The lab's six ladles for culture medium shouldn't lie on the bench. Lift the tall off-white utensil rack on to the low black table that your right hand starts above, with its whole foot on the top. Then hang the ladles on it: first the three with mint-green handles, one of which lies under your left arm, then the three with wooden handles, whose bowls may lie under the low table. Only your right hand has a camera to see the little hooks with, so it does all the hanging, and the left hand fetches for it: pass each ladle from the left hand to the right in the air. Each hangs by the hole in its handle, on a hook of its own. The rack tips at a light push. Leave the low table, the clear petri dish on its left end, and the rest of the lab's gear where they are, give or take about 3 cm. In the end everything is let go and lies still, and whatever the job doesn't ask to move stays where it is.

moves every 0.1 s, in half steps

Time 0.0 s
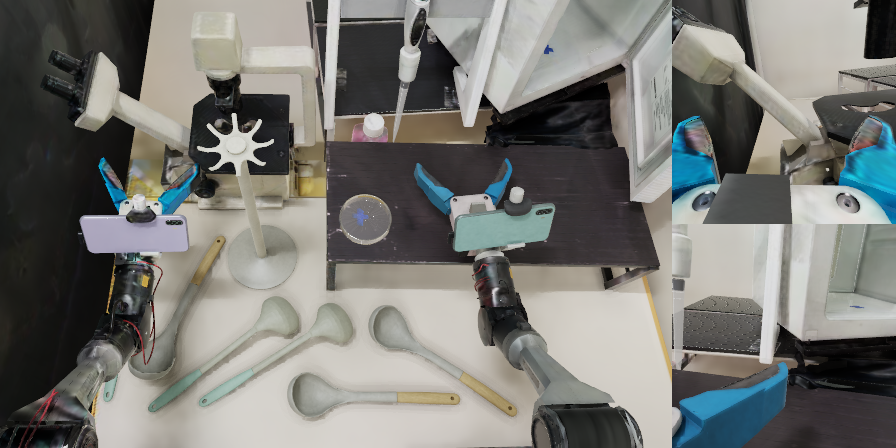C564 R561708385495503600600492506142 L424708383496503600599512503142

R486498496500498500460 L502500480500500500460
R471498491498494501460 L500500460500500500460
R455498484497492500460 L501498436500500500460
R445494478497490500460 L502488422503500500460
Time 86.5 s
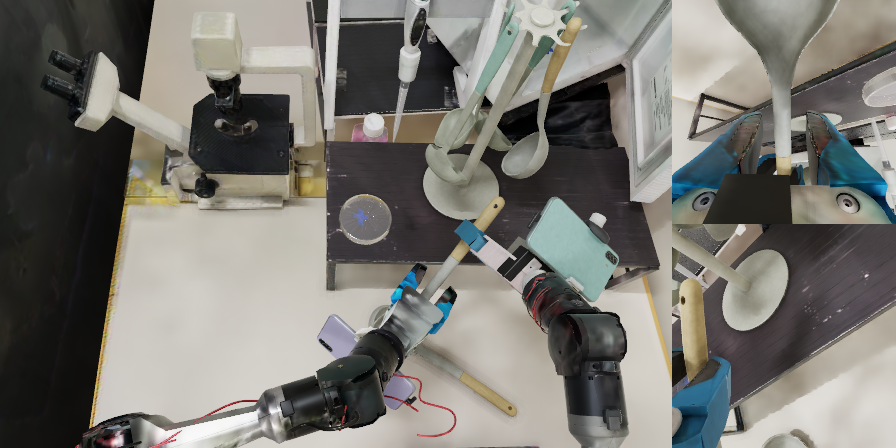C564 R557698343490569572577551462020 L546707325543568560423493564040

R497492500 L461460454
R500478506507498496490 L461472451501504510500
R503464513515494493490 L467484452502512514500
R505444522524492488490 L477504454506520519500
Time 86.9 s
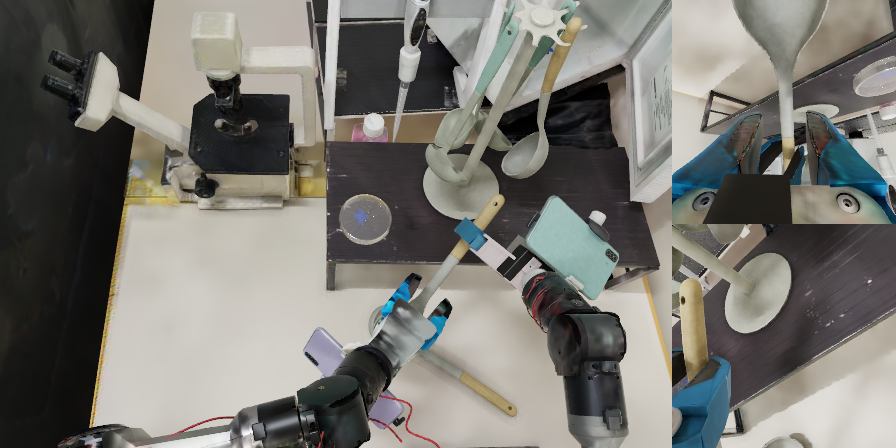C564 R557697344490567574579550465020 L542699318545567559426491566040

R508426528531488481490 L483520452509526523500
R507412530536488480490 L487538451509530526500
R509406532537488479490 L491544452510532528500
R509402529537488476490 L497544456512536527500
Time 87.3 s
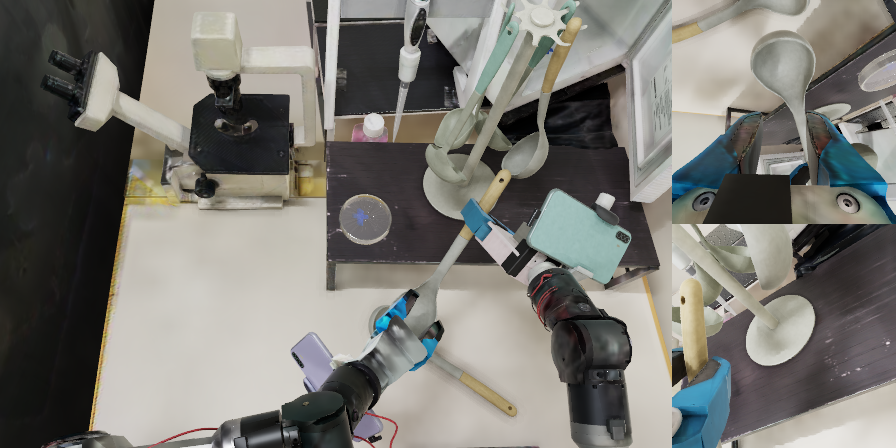C564 R559686349492555583587545479020 L540702311546569556439479576040

R508400528537490476490 L504544455514538525500
R502394521536490480490 L508550459514538525500
R500392516534490482490 L510556463512538524500
R498390507531488481490 L514562470512538524500
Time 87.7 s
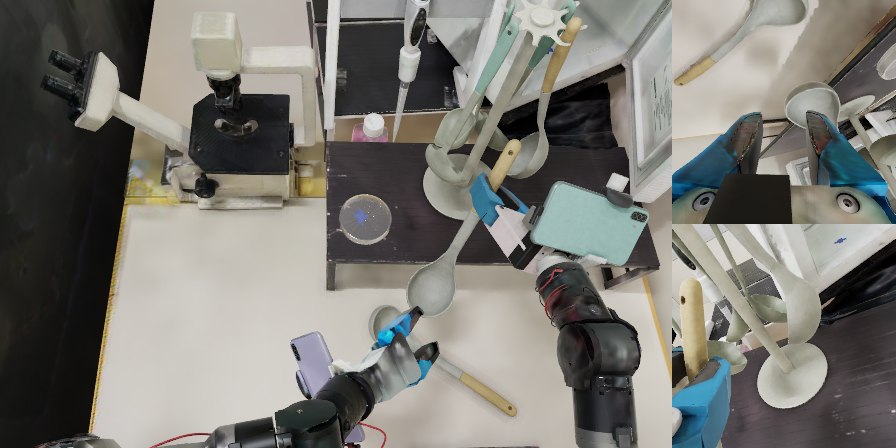C564 R560675353492543590592537490020 L540707306548570552456468584040

R491390502531488484490 L515568474512538524500
R489390496528490487490 L517572480512538524500
R486392493527490488490 L517576486512538524500
R487394490525490489490 L516582491512536524500
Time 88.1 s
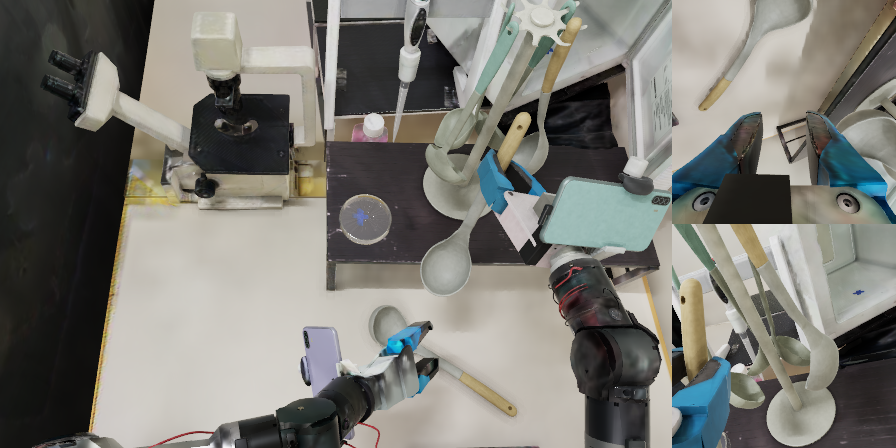C564 R558657353489529595596528502020 L544716303552571547482456588040

R484398490524490488490 L516588491512536524500
R482404491521490488490 L515592493512536524500
R484410493518490490490 L515592493512536524500
R484420500515490490490 L515592493512536524500
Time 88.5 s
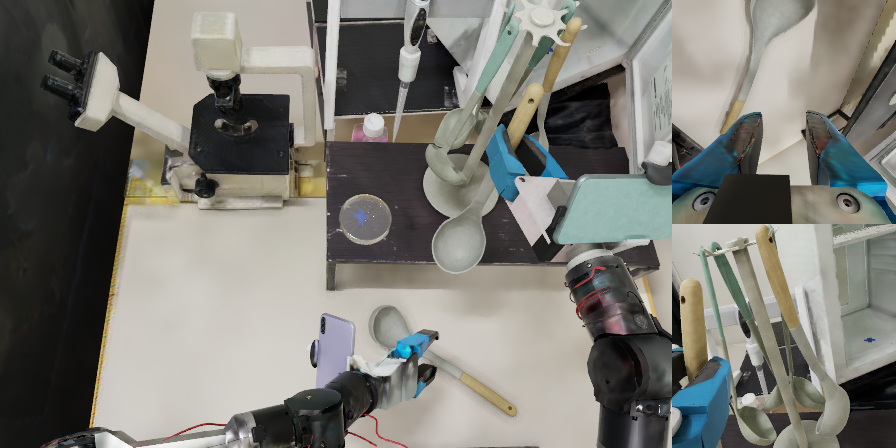C564 R556641352486517597597521510020 L547727302554573542506447585040

R484426506515490490490 L513590494512536524500
R488438513513492491490 L513588494511534522500
R493450516510494494490 L510582494510530521500
R496466514507496496490 L503566495504522515500
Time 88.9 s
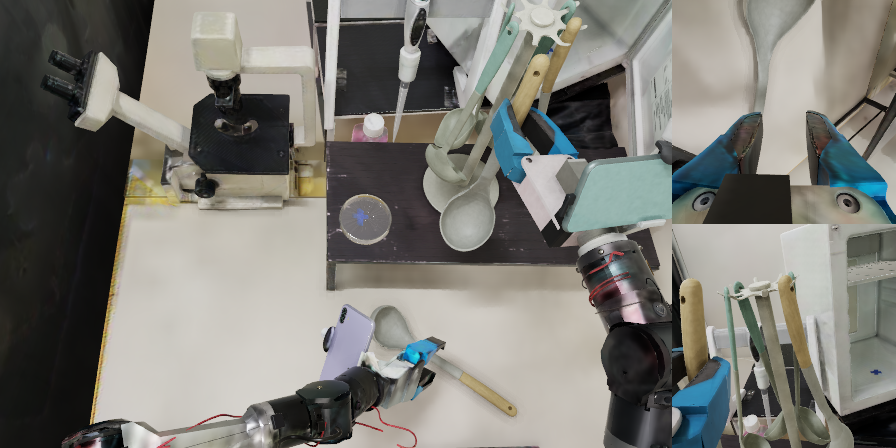C564 R555631355483511598598515515020 L549737301554575537527443577040

R500486518 L502560496505518512500
R502498521 L500556497503516510500
R504502523 L499554496502514512500
R505498522 L496550498503512513500
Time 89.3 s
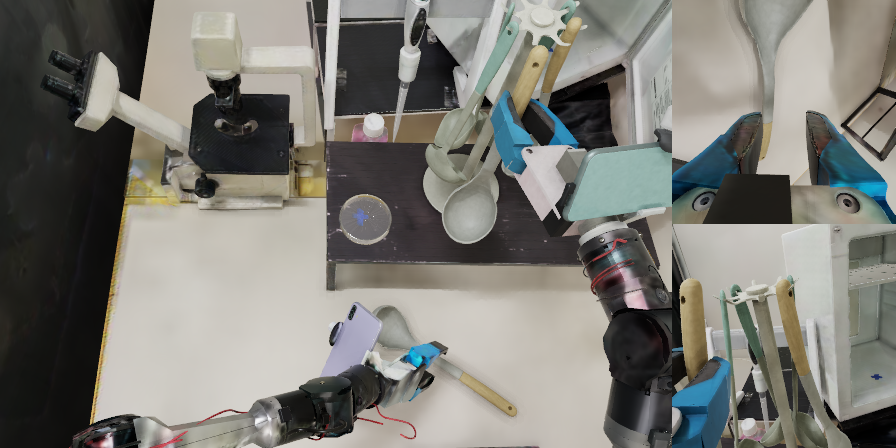C564 R556631357482511598598514516020 L551742301555576535536441572040

R504496515 L494542500501508510500
R503496510 L494538500499506508500
R502496509 L496538498501506507500
R503496510 L495542497499506508500
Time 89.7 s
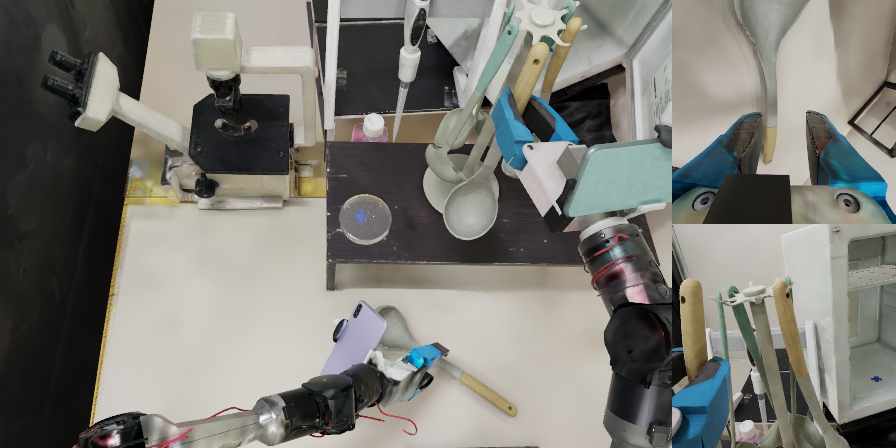C564 R556631359482510598598514517020 L551744301555576534540440569040

R503498513 L495546497499508508500
R502498512 L493542498501506510500
R502496509 L492534499499504508500
R501496504 L490530498497500505500
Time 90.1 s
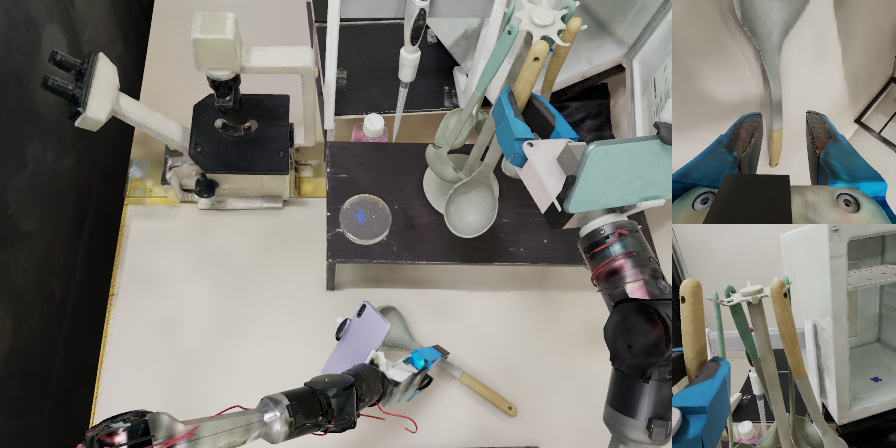C564 R556632360482511598598514517020 L552746301555577533544440567040

R501496504 L492526499497500505500
R501496504 L492526499497498505500
R501496504 L490526501497498505500
R501496504 L490522501
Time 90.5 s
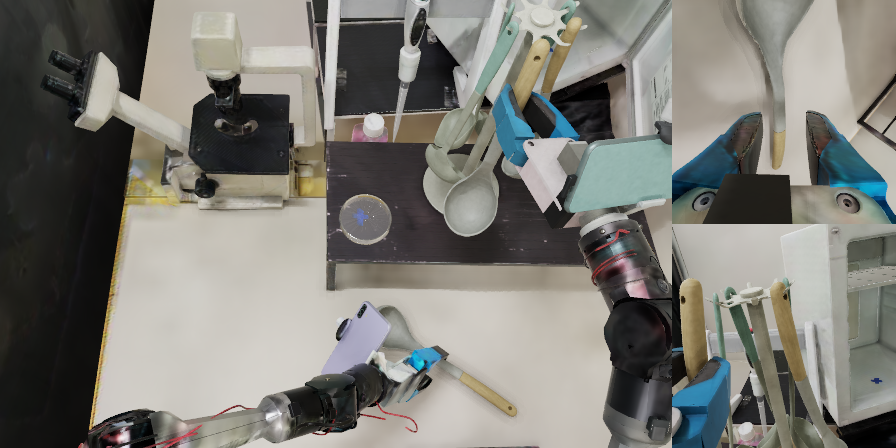C564 R556631360482510598598514517020 L551748301554577533545440567040

L492516499
L494508500
L497504500
hold
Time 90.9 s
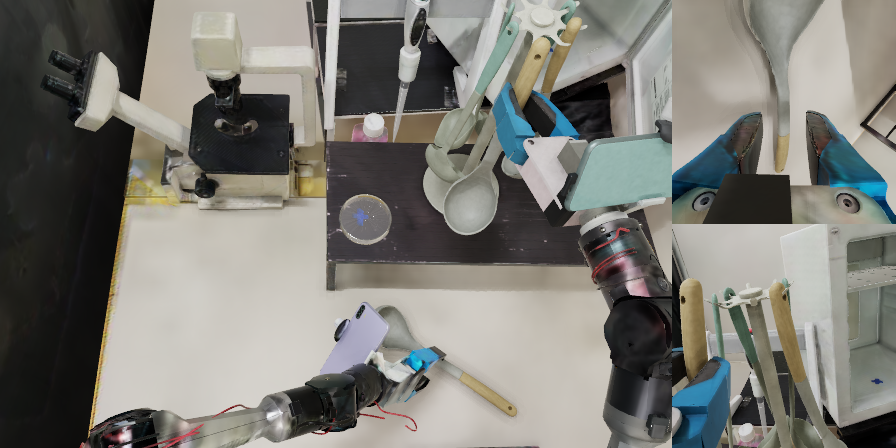C564 R556631360482510598597515517020 L551749300553578532545441567040

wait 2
R499508508 L511518507
R500514516 L520530512
R500516518 L524532513
R499512514 L531518515
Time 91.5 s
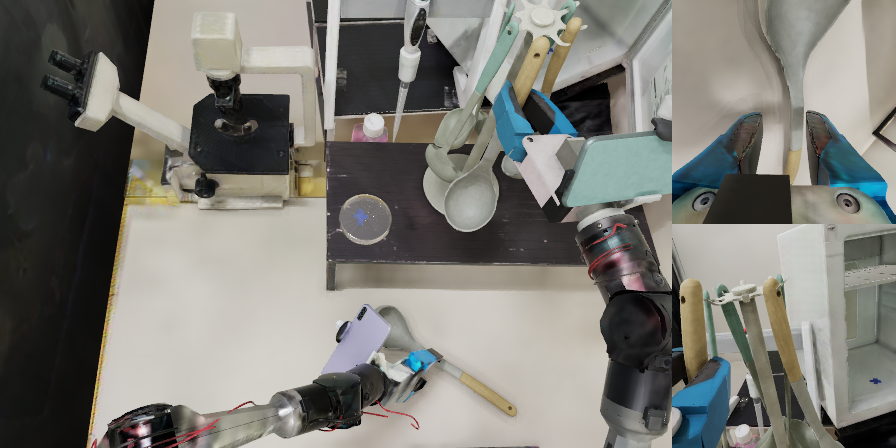C564 R557633362482510598598515516020 L550756301550580532547444568040

R498506507 L534504516502500493500
L533498514502500493500
R497500500 L529496512502500493500
L523494509
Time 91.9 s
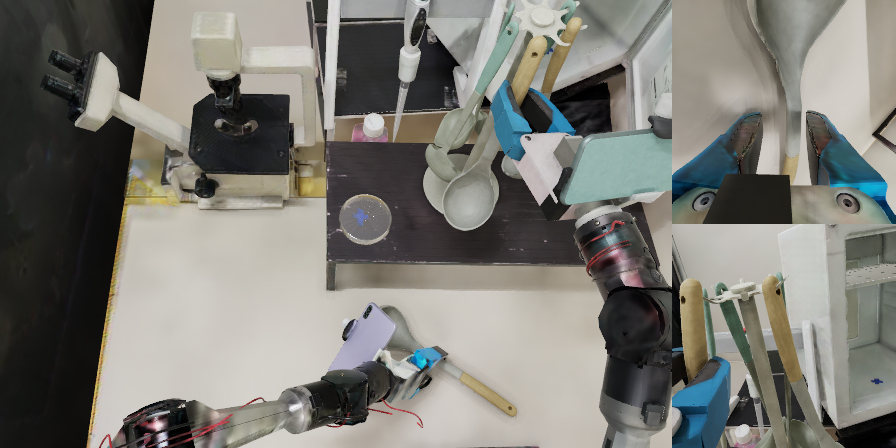C564 R557634363482510598598515517020 L554759303552579532545443568040

R500502503 L521498509
R501502507 L519504510
R501502507 L515504508
R503504510 L511504507
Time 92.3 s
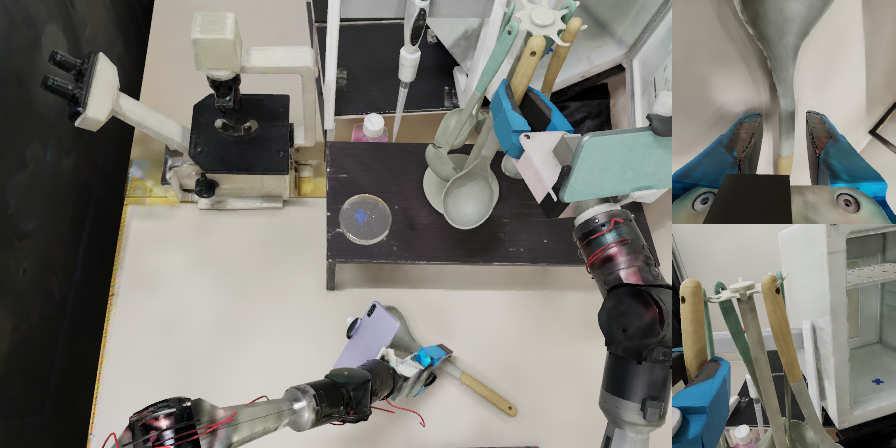C564 R557634364481510598597515517020 L556759304553578532545442568040

R505504509 L505504503
R504502507 L505504503501500502460
L504504505501500502460
L505500503500500500476
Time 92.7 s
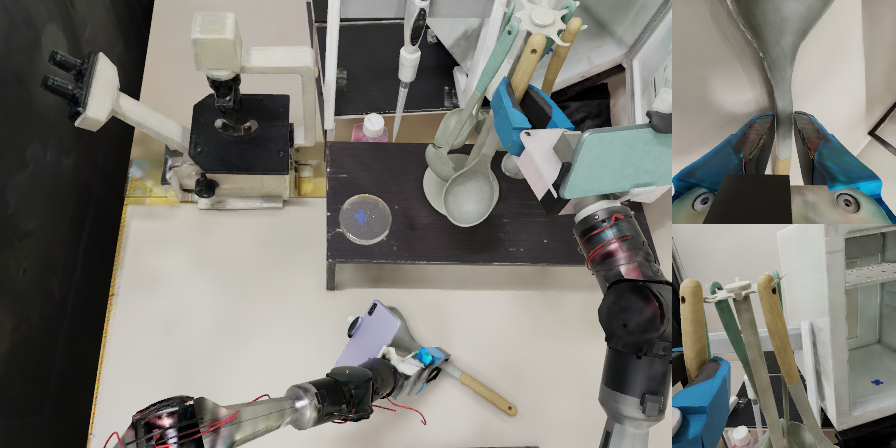C564 R557634365482510598597515517020 L557759305553578532544442568016

L500502500501500502484
L502502499501500502484
L500502500500500500484
hold
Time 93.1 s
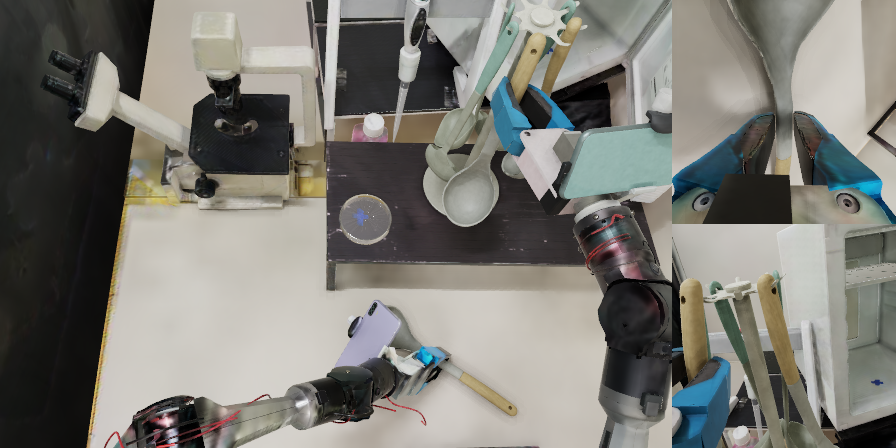C564 R557634365482510598597515517020 L557759305553578532544442568016

hold
R501504504500496500490 L499492498
R503508510503490500490 L502482499
R504514517509492498490 L500458500
R500520521512492495490 L498434501
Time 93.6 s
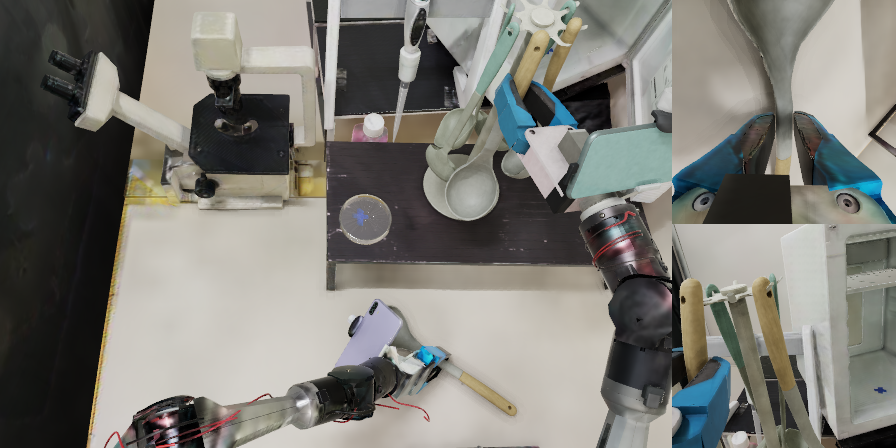C564 R558635367478506597597514521020 L556758305551580532545443569016

R502520524516496494490 L495416507495494494490
R505510522519500492490 L496400514490488485490
R502502512513500494490 L497390521482480476490
R497498503507498496490 L493388529478476471490
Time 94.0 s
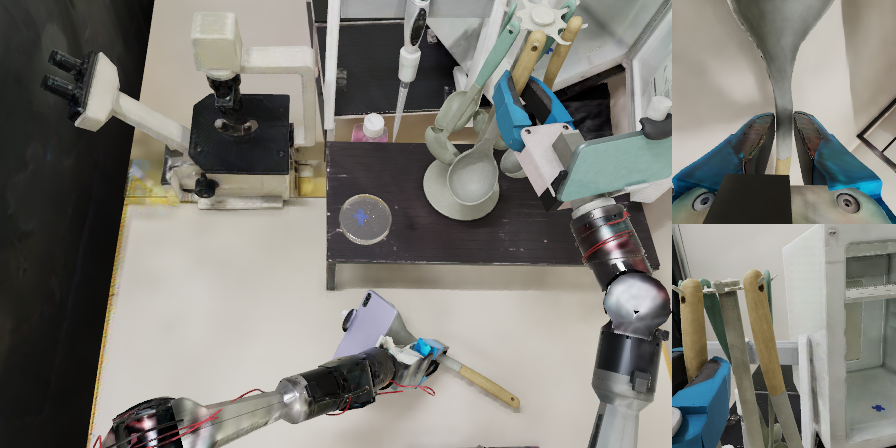C564 R559637371478499598597510522020 L554749306551580530539447575016

R495500497503498497514 L487392534474474470490
R495502497500498497511 L487392537473472468490
R499504477500498497508 L487392537472472466490
R499506456 L484392537472470464490
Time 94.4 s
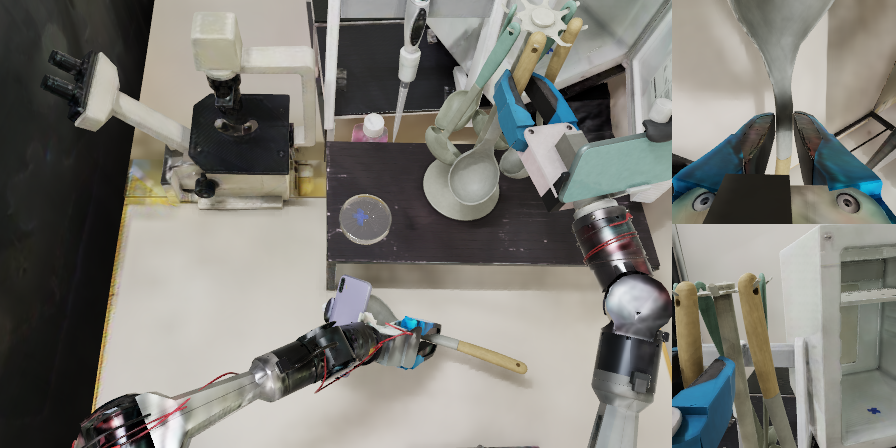C564 R561637371479497598597509521030 L550739311555579527522456587016

R500508432 L483390538472470464490
R501508415 L483390538472472464490
R487514419497492503512 L480394538472472464490
R470520431494488508512 L478392539473472462490
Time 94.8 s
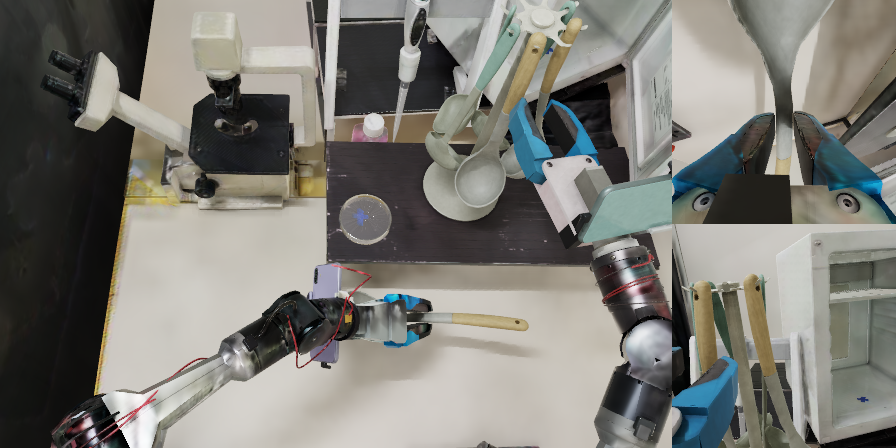C564 R564637359481497598598510520038 L546727318563574523497473596016

R453526445492484515506 L478390539475472461490
R447530453488482520500 L477390541475474461490
R442532460488480523500 L476392539475474461490
R439534462488480526500 L473394536473476462490
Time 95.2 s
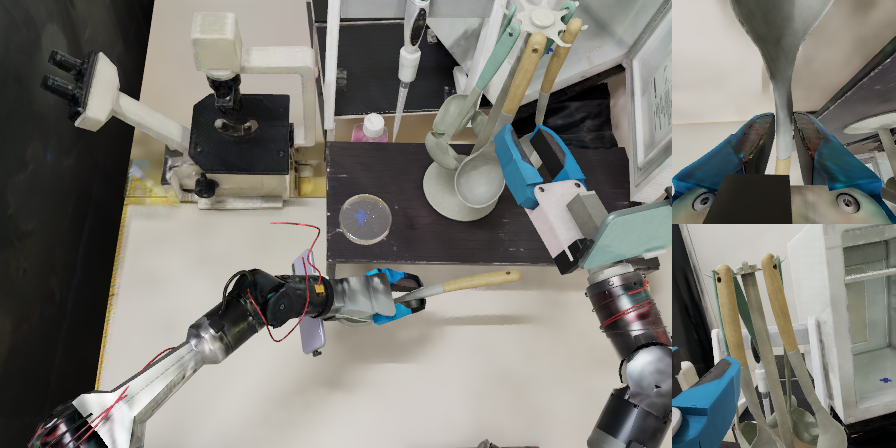C564 R559640352475499597595520525041 L541716324571567522478491597016

R436534465486478527500 L473392536475476461490
R436532465486478527500 L472390535475476461490
R435532466485478529500 L472388535476476460490
R435532466485478529500 L469388534475478458490
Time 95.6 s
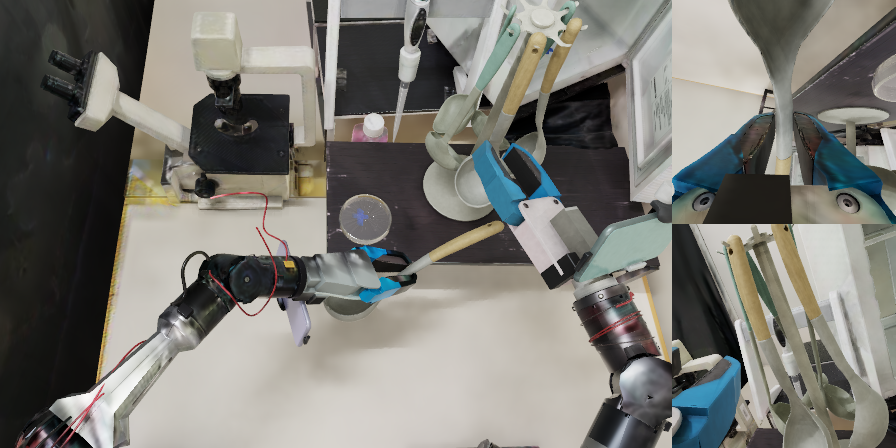C564 R553645348468501595589535530041 L536706330579558522465512593016

R434532469483476530500 L469388532475478455490
R433534470483476530500 L469388529475478455490
R433534473482474528500 L468390522477480457490
R437532475482476526500 L469398513479484460490
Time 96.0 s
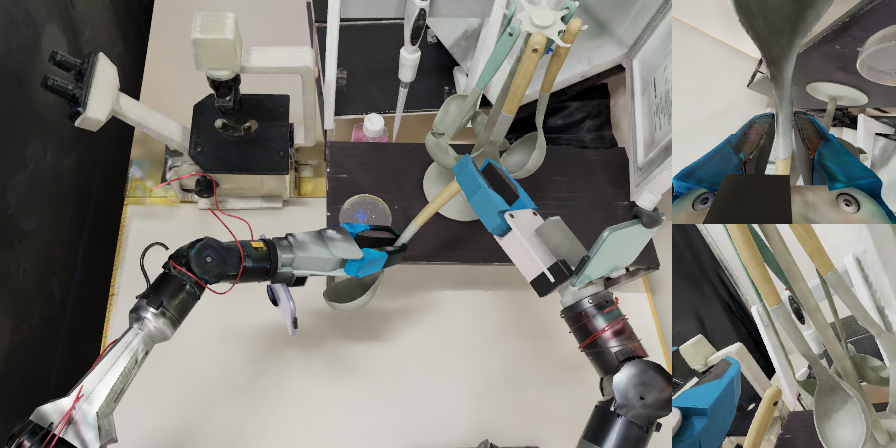C564 R546650346460502592580551533041 L531693337586544525458533585016

R447524477487480519500 L478420505484488469490
R452524483489482518500 L483426499488492473490
R456522485489482515500 L485430495489494475490
R457522487489482515500 L485432495491494477490
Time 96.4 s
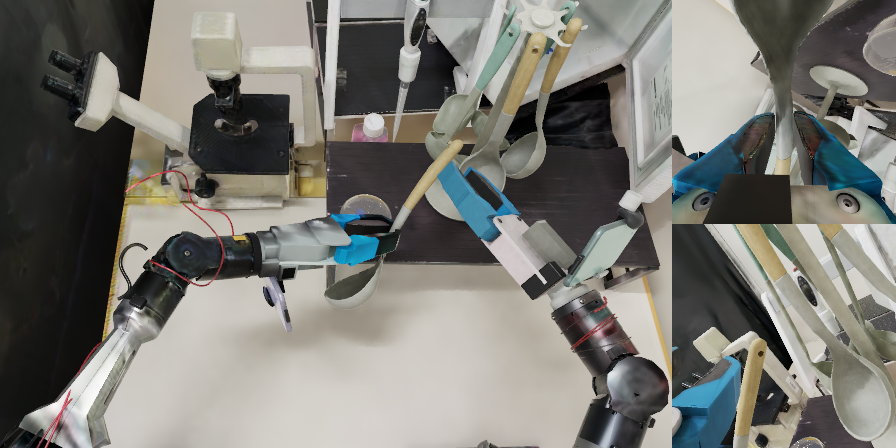C564 R542652345455503589574558535041 L528686338589537526459545579016

R461520488490484513500 L486436493493494477490
R463520487490484513500 L489442493494494481490
R466518487491486511500 L491446492496496483490
R467516489491486511500 L489446493497496484490
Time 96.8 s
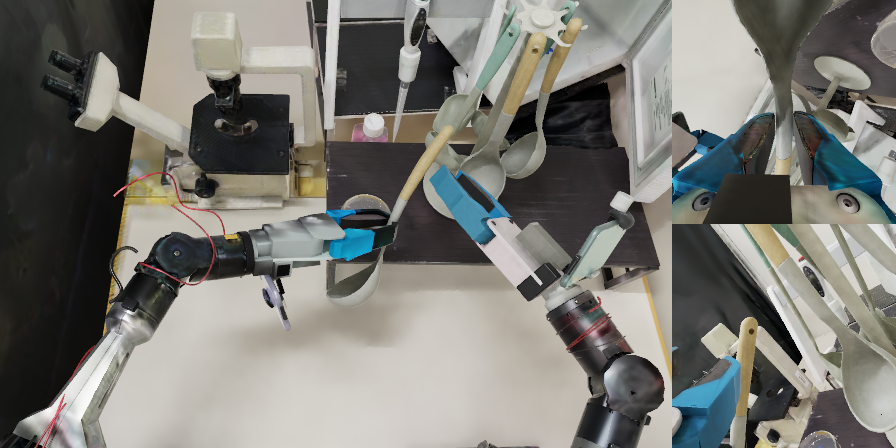C564 R539653344452503588570562536041 L527681339591532527459551576016

R468516490491486511500 L488446492499496483490
R469518492491486511500 L489448491499498483490
R471518493492486509500 L492452491498498486490
R474516491492488506500 L494458490501498489490
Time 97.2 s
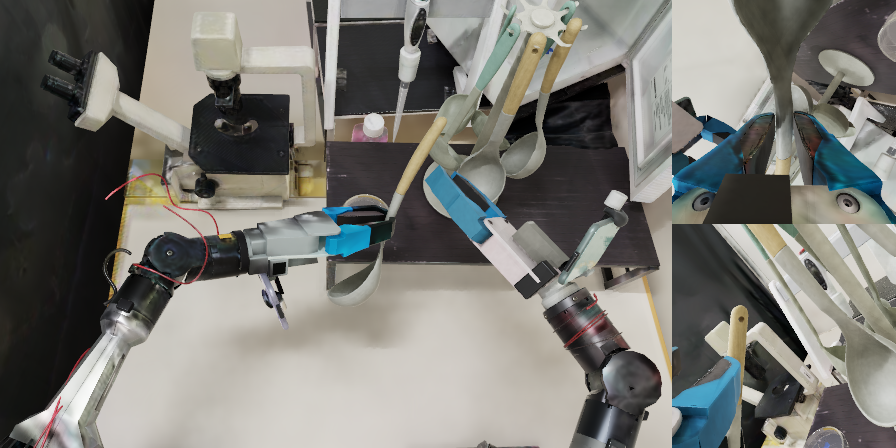C564 R538654344451503587567564536041 L526679339592528528461554574016

R475514489494490505500 L495462491502498490490
R477512488494490505500 L495464491502500490490
R477512488495490504500 L495464491504500492490
R478510490495490504500 L495466491504500492490
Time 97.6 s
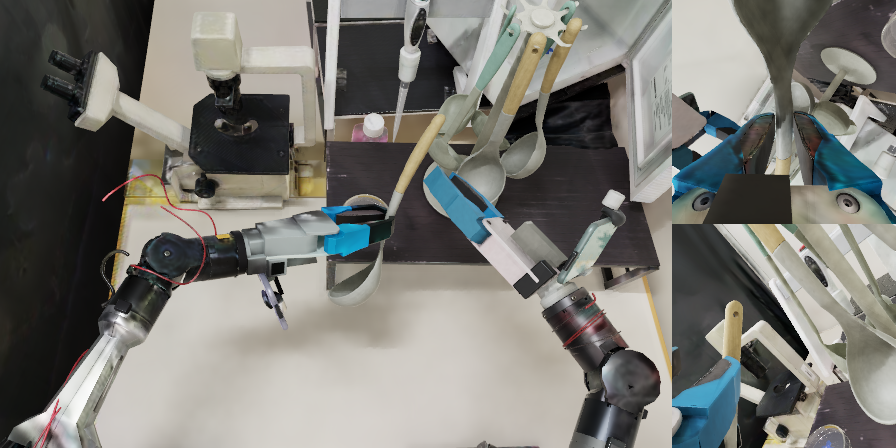C564 R537655344450503587567565536041 L526677339592527528462555574016

R478510490495490504500 L498472491503500495490
R482506491497492503500 L499482493
R486504493497494503500 L500492497
R495502497
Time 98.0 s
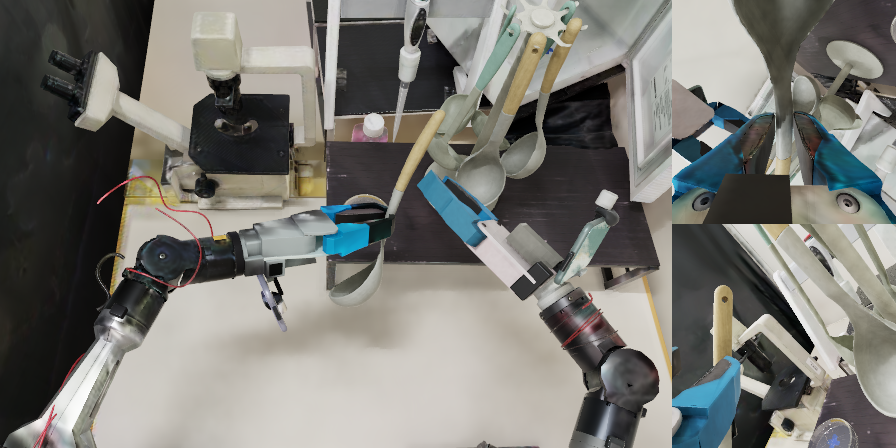C564 R535656343447504585565567537041 L526674338593525528463556574016

hold
hold
hold
hold
R488504523497500500500
